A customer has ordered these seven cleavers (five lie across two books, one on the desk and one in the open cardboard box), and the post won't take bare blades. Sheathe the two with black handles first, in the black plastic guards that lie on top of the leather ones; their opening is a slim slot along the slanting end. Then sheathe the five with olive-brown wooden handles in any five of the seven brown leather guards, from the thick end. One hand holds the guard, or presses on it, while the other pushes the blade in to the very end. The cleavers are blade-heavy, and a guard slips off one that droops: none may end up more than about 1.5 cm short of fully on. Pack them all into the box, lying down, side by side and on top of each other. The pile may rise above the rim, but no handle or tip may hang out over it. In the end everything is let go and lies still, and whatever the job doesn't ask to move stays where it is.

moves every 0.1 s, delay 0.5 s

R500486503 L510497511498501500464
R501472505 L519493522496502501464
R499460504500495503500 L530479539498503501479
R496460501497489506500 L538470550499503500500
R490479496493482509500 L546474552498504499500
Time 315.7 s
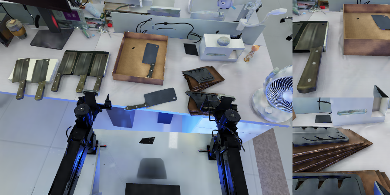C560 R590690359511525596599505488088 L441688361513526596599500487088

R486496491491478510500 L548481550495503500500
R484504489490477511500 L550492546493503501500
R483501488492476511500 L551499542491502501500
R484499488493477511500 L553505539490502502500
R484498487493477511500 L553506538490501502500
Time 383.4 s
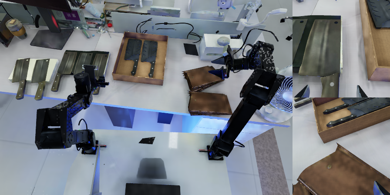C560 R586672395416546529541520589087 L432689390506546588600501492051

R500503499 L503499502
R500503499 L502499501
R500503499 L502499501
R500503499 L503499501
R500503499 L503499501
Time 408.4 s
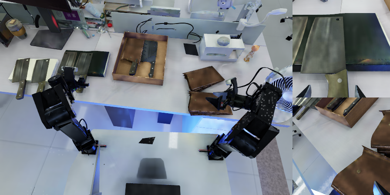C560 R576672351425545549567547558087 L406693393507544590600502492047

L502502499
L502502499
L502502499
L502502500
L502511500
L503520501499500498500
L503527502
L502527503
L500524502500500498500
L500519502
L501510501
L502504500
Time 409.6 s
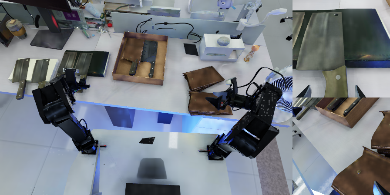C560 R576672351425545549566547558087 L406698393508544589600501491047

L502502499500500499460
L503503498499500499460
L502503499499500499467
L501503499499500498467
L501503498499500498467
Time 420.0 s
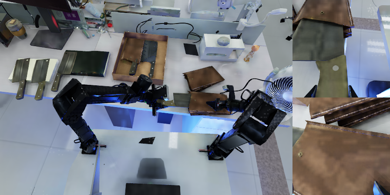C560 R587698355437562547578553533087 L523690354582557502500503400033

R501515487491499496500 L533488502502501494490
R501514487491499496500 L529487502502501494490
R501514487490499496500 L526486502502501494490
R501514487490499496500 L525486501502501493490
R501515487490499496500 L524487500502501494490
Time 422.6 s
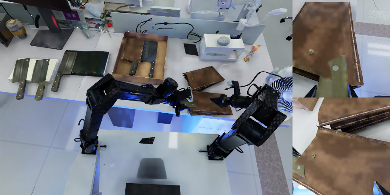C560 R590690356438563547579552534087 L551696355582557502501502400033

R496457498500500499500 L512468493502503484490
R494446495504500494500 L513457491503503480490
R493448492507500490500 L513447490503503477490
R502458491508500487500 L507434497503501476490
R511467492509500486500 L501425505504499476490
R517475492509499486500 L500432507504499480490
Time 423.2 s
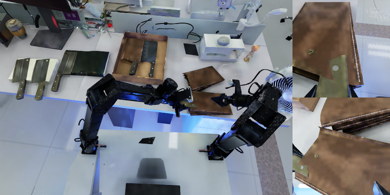C560 R590687356439564547579551534087 L551696355583556502501502400033

R518477492509498486500 L500443507504499483490
R516484494507498489500 L500469502502500491490
R513490496505498492500 L501487499501501496490
R508497498503499496500 L503489498501502497490
R504500499 L503486499501502495490
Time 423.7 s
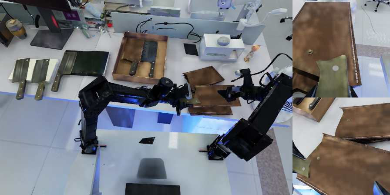C560 R592663353452567557587528540087 L552681353593536505504503400033

L504482499502502494490
L505480499503502493490
L505480499503502493490
L505480500503502493490
L505480500503502493490
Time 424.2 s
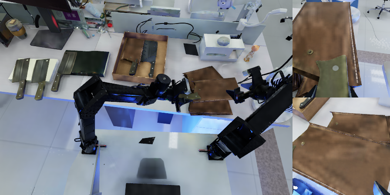C560 R598656351460567562589512544087 L551677355594534507507502400033

L505480499503502493490
L505480499503502493490
L505480500503502493490
L505480500503502493490
L505480500503502493490
L505480499503502493490
L500477508503497492490
L494476518504491491490
L486477531503483492490
L481478542503477493490
L477480546502475493490
L476481545502475493490
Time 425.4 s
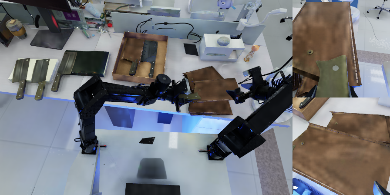C560 R599657351460567562589512544087 L551677355594533507507502400033

L477481544502475493490
L477480544502475493490
L477481545502475493490
L477483546502475494490
L475487546501474496490
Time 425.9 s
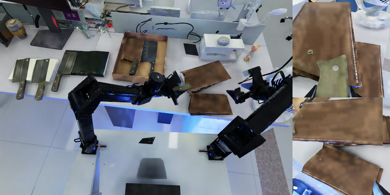C560 R599657351460567562589512544087 L542676368589531534535503406033

L473493544500474498490
L471495543500474498490
L471493543501474497490
L471489544502473497490
L470487544502473496490
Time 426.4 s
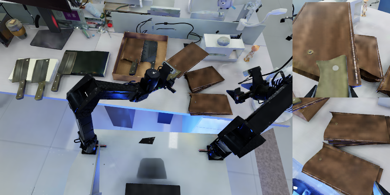C560 R599657351460567562589512544087 L531675386570531564567501426033

L469501544501473497490
L467517544500473498490
L471532539496478500490
L475536535494482501490
L487521524492489500490
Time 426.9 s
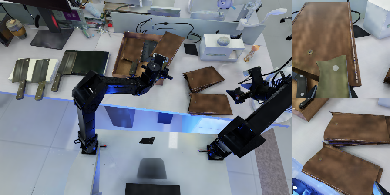C560 R599657351460567562589512544087 L520677403540533585590502457033

L495507516492494500490
L498510506489498502490
L497523500486500505490
L494520498490498505518
L493508499496497503518
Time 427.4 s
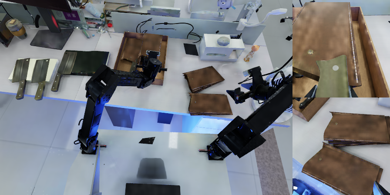C560 R599657351460567563589512544087 L509692420512542590599502486033

L493505499498497502515
L493507497498498502500
L493507497498498503500
L494507497498498503500
L494507497497498503500
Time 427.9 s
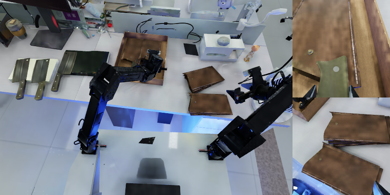C560 R599657351460567563589512544087 L510697422510556582599503486035

L492499494496499503500
L491491491495499504500
L491475492496499504500
L493465495497498503500
L494477496498498503500
L494495497498499503500
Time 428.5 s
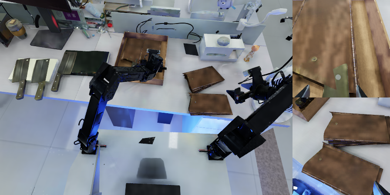C560 R599657351460567563589512544087 L510697422510556582599503486050

L493508496497499504500
L494508496498499503500
L494508496498498503500
L494507497498498503500
L494506497498498503500
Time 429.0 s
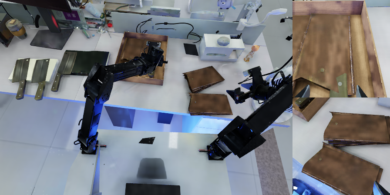C560 R599657351460567563589512544087 L509684422510556582599502486050

L494506497498498503500
L494506497498498503500
L494506497498498503500
L494506497498498503500
L495505498498499503500
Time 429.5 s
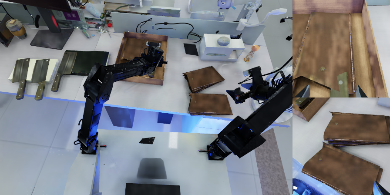C560 R599657351460567563589512544087 L509684421510557582599503486050

L497504498
L498502499
L498501500
L498501500
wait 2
R493501509500496501500 L494491497
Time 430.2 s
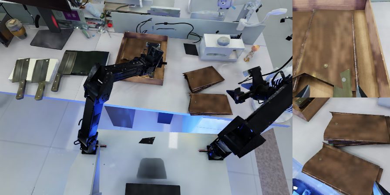C560 R599657351460567563589512544087 L508685421508558581599505487050

R487502518500493503500 L488480494
R485508531500489506500 L466484490502499499500
R485513540501486507500 L446496487502498499500
R485516545501483508500 L436503488502497500500
R484515547502482508500 L439500487503498499500
R484515547503482508500 L440498487504499498500
R486516546503481507500 L440499487504499499500
R489517543503482507500 L439500487504499499500
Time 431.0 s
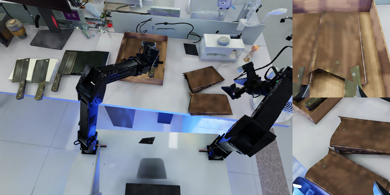C560 R594659360449565556582517555087 L499681417507558581599505488050

R490518538502482507500 L440500486504500499500
R496516528502486506500 L440500486504500499500
R500514519502489504500 L441500487503500500500
R501506508501494502500 L440501487503500500500
L440502486503501500500
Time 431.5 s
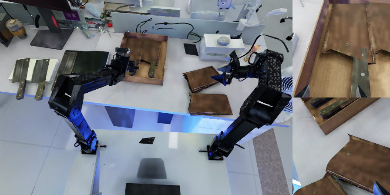C560 R587669383426556538559527576087 L467683409501556583600505495050

R499496499 L441502485503501500500
R499497499 L442501485503501500500
R499498499 L442501485503502500500
L442501486503502501500
L442502486503502501500
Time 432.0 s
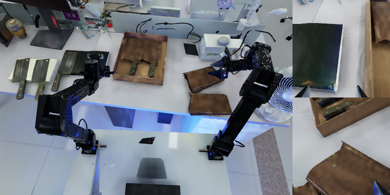C560 R586677395417550525543530585087 L434684401497552585600504501050

R499499499 L442502486503502500500
L441500487504502500500
L441500487504502501500
L442500486504502501500
L442501485503502500500
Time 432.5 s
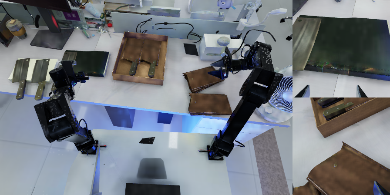C560 R586677395417550525543529585087 L403685392493550586600503506050

L445503486502502499500
L447505486502501499500
L470515492502502499500
L491524497502503499500
L503516502502504499500
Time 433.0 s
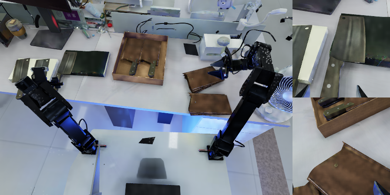C560 R586677395417550525543529585087 L371686384489546588599503510050

L504505502502503500500
L504498502502503501500
L504499501502503500500
L504500501502502499500
L504500501
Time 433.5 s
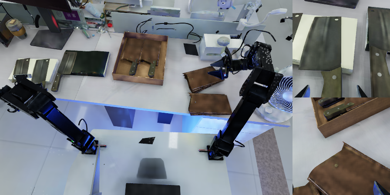C560 R586677395417550524543530585087 L352692379488545588599501513050

L504500501
L504500501
L504501501
L503500501
L502501500
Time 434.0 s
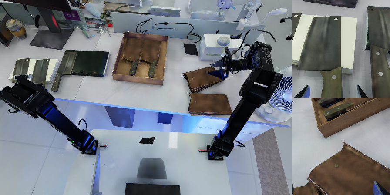C560 R586677395417550524543530585087 L352693380488544589599502512050

L502501500
L502501500
L502501500
hold
hold
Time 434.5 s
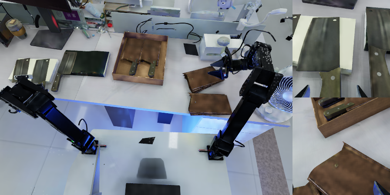C560 R586676395417550524543530585087 L353693380489543589599502511050

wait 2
L496507504500501501500
L491514509
L490522510
L490527509
L494526505499499501500
L497521502
L498510501
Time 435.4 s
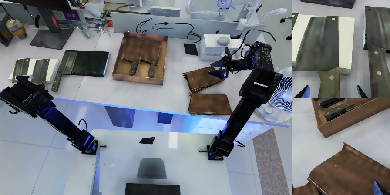C560 R586676395417550524543530585087 L352695381491543590600501510050

L498504500
L498500500500499500460
L498500500500499500460
L498500500500499500464
L498500500499499500468
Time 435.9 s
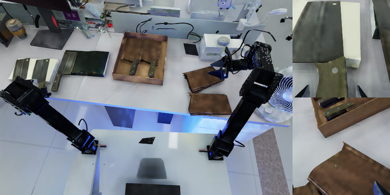C560 R586676395417550524543530585087 L350707383492544590600501509050

L498500500499499500467
L498500500499499500467
L497477502502501503490
L496454505504502506490
L498432505507504507490
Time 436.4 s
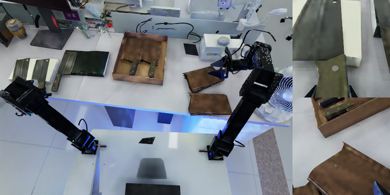C560 R586676395417550524543530585087 L350707383491543590600501509033

L500419506510505508490
L503432504509505506490
L505451503507505504490
L504477502504503501490
L501491501502502501490
L500491502503502502490
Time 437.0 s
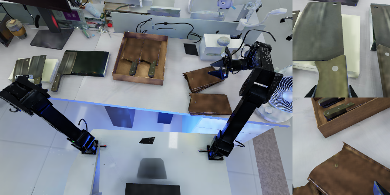C560 R586676395417550524543530585087 L349694383490542590599502510033

L500490502503502503490
L499488503504502504490
L499488503504502504490
L499488503504502505490
L500488503503502505490
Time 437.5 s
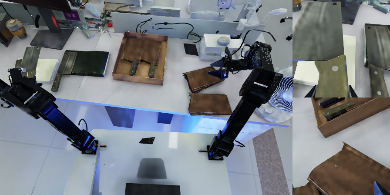C560 R586676395417550524543530585087 L350682383491539592600502509033

L499488503503502505490
L499488503503503505490
L500488503504503505490
L500487503504503505490
L499487503504503505490
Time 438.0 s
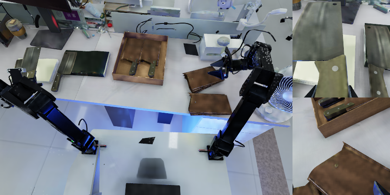C560 R586676395417550524543530585087 L350683383491539592600501509033

L500487503504503505490
L500487503504503505490
L512485500503502503490
L525482496502502502490
L543475493501505504490
L554470491501508506490
L564476490502515506490
L568484489502519505490
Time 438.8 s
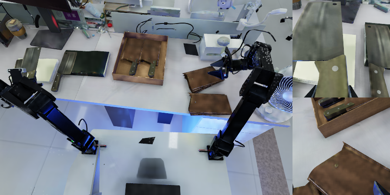C560 R586676395417550524543530585087 L351683383491540591600501509033

L571489487502522503490
L572488487503523503490
L571487487503523503490
L572488487503523502490
L570490486502523502490
